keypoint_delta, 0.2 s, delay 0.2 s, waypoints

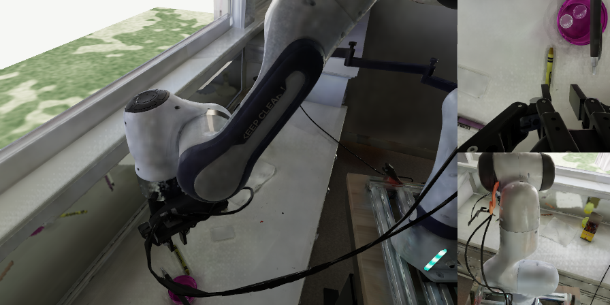R -114 563 391, 2 100 -2, -83 1 -56, 27. Camera 645, 0 63 78, 100 0 0

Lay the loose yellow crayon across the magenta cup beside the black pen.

R484513536502500486509500493
